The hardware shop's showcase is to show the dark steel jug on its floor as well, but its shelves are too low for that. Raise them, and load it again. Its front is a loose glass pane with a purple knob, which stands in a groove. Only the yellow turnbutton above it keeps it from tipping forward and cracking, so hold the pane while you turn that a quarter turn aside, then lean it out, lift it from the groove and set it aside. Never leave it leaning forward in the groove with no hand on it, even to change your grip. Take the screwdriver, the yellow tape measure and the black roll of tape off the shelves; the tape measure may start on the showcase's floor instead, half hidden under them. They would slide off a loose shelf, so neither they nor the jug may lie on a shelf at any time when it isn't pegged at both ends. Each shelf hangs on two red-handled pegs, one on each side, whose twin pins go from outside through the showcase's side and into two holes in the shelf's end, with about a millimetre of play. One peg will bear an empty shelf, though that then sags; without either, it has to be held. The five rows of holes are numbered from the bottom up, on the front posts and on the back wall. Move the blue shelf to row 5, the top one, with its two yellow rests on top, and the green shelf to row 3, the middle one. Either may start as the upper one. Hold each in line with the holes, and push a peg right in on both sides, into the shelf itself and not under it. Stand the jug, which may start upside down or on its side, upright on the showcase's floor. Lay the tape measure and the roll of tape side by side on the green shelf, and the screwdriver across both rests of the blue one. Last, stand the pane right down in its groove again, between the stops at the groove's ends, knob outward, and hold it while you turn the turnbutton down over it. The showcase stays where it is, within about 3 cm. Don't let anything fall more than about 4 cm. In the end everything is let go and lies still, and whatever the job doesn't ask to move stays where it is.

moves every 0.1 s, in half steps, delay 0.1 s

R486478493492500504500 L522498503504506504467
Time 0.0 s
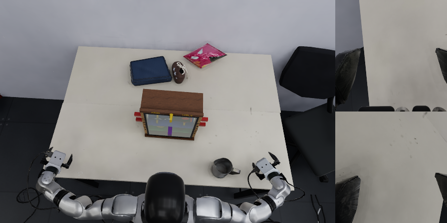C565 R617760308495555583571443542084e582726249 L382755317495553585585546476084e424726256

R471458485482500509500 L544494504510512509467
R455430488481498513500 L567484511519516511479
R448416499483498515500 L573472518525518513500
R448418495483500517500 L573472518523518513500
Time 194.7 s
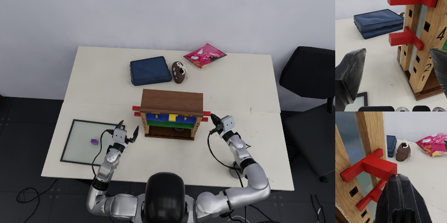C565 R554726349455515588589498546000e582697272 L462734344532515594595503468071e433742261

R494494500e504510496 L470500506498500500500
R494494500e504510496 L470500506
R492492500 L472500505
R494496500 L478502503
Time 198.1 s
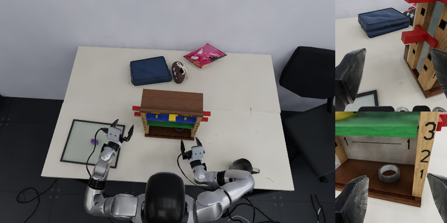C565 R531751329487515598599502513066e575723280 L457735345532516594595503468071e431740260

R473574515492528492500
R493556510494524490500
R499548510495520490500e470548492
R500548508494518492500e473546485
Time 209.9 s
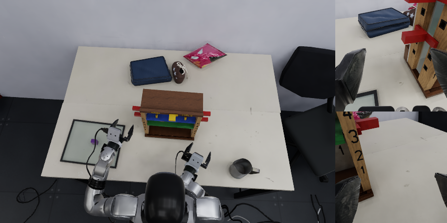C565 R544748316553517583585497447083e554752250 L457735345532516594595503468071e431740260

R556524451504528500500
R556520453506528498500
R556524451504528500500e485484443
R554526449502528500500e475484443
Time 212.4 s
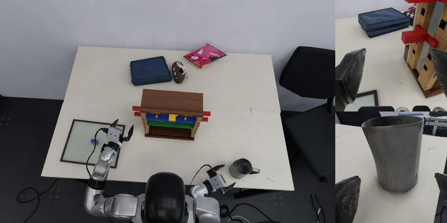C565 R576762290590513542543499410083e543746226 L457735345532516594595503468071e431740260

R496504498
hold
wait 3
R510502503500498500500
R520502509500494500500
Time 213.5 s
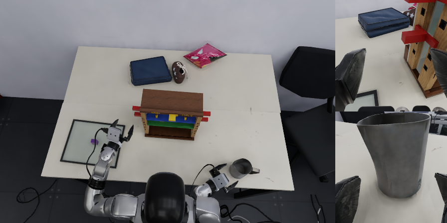C565 R579763293588514546546500411083e547746227 L457735345532516594595503468071e431740260

R539508516
R535506512
R531506510
R522502505
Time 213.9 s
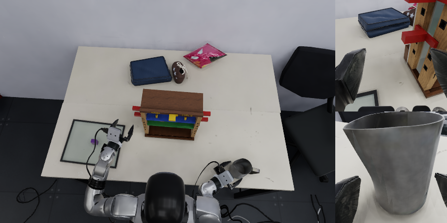C565 R585764296588515546546500411083e550747230 L457735345532516594595503468071e431740260

R518502505
R518500505
R520500507
R522500507
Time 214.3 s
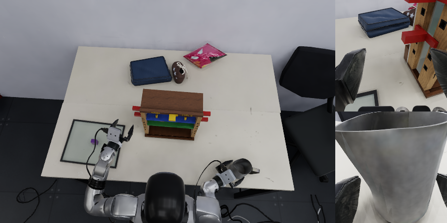C565 R587765297588515546546500411083e551747231 L457735345532516594595503468071e431740260

R522500507
R516500503
R512500501
R508498500500500498460
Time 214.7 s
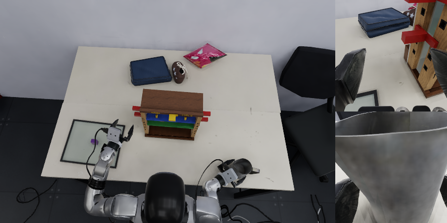C565 R589765298588515546546500411083e552748232 L457735345532516594595503468071e431740260

R508496500502500498460
R506496500502502498460
R506496500502502498460
R506496500500502498460
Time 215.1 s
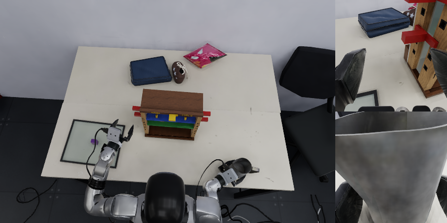C565 R590765298588515546547500412074e552748232 L457735345532516594595503468071e431740260

R504496500
R502496500
hold
hold
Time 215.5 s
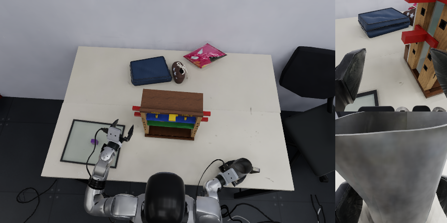C565 R590765298588515546546499411074e552747232 L457735345532516594595503468071e431740260

R500476502
R498454502
R484446509502496502490
R471454514500492504490
R451462524498488506490
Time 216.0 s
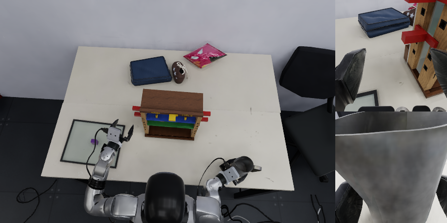C565 R589757299587514547547499412074e554747232 L457735345532516594595503468071e431740260

R436464535496482508490
R441472531498484508490
R439474531496484508490
R436474533496484508490
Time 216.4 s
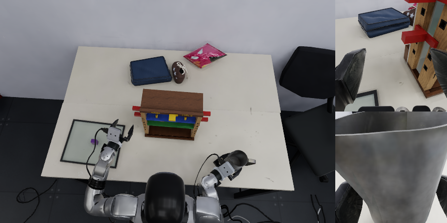C565 R580752304583517553554500416074e555748235 L457735345532516594595503468071e431740260

R430470538497480510490
R428474534494480508490
R426474536492480508490e457524558
R426476536492478508490e443522561
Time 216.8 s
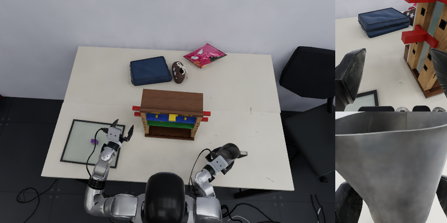C565 R569745310577520561562502421074e553752244 L457735345532516594595503468071e431740260

R424482534494478506490
R422488532496476500490
R418494532498476500490
R413508530498474500490e456502510
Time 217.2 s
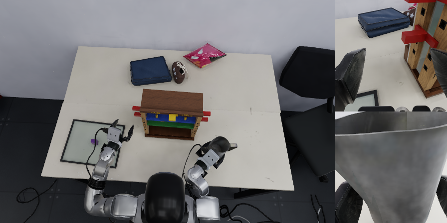C565 R556741316568524569571504430074e544754253 L457735345532516594595503468071e431740260

R411518527500474498490e460502494
R409520527502472496490
R409522525506472494490
R435516517504480498490e500500498 Le498498500
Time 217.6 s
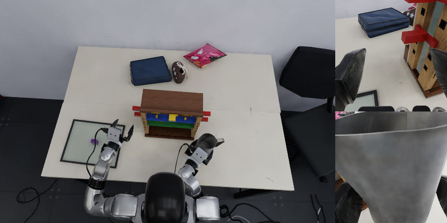C565 R545744320560523576578502438074e540755253 L457735345532516594595503468071e431740260

R435522513504480498490
R454514508504486500490e502500500 Le500498500
R440520511504480498490
R431526514506478498490
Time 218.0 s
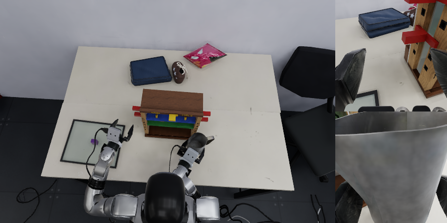C565 R537748322554521582583501445075e541755253 L457734345531516594595503468071e431740260

R440520511504482498490e502500508 Le500500500
R434520511506480498490
R454510508504486500490e501500512 Le500500500
R444520509504482500490
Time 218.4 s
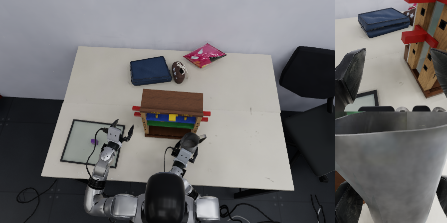C565 R530753323547518586588500452075e541755254 L457735345532516594595503468071e431740260

R456510506504486500490
R448514507504484500490
R450510507506486500490
R458506506506488500490e493500510 Le500500502
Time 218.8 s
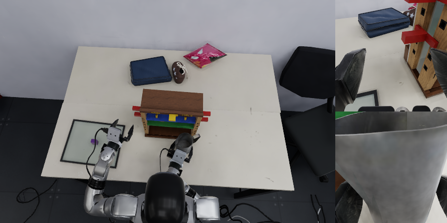C565 R524756324542517589591499458075e541755255 L457735345532516594595503468071e431740260

R462504506504488500490
R464502506504488500490
R462506504504490500490
R464504504504490502490
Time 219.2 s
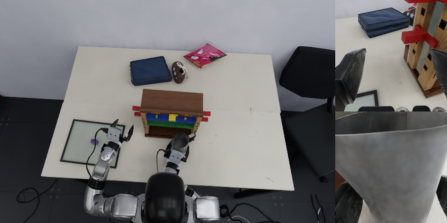C565 R520758325538516591592498462075e540755256 L457735345532516594595503468071e431740260

R472498501504492502490e492500506 Le500500502
R474496501504492502490
R470496504504492502490
R468500504504490502490
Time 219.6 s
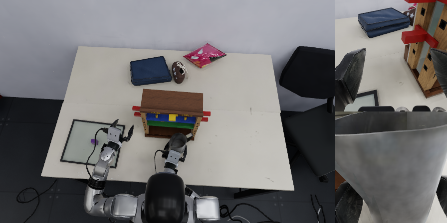C565 R518760326536515592593497464075e540754257 L457735345532516594595503468071e431740260

R472496503504492502490e492500506 Le500500500
R474496501504492502490
R478492501504494502490
R480492501504494502490
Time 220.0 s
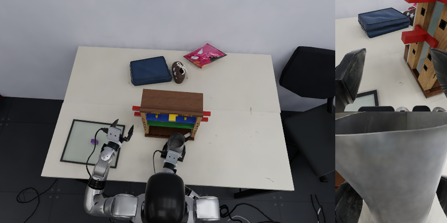C565 R516761326534515593594497466075e539754257 L457735345532516594595503468071e431740260

R482490501504494502490
R482490501504494502490
R482490501504494502490
R482490501504496502490
R488492501
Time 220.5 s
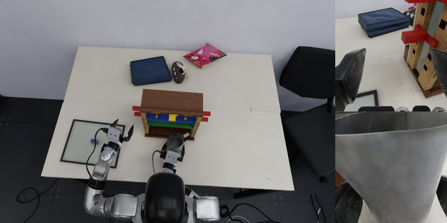C565 R515760326533514594595498467075e539754257 L457735345532516594595503468071e431740260

R492496498
R496498500
hold
hold
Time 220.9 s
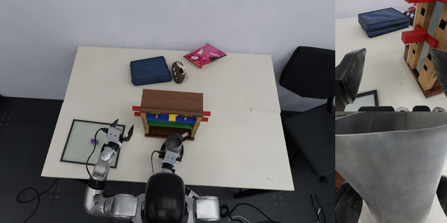C565 R514760326532513594595498468075e538754258 L457735345532516594595503468071e431740260

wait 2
R500502504
R501502510
R502502508
R500502504
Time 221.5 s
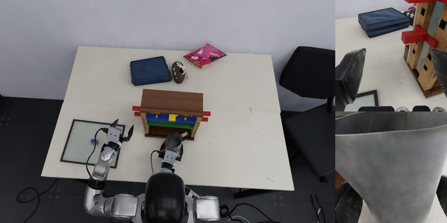C565 R513760327531513594595498469075e538754259 L457735345532516594595503468071e431740260

R505504518
R506504534
R508504546
R508506546
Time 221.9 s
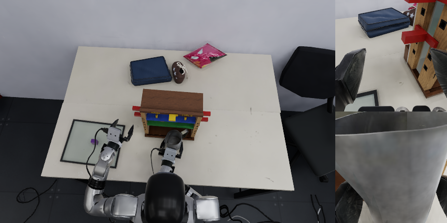C565 R513759331531512594595498469074e538754261 L457735345532516594595503468071e431740260

R510508546
R510508546
R512508545
R510506548
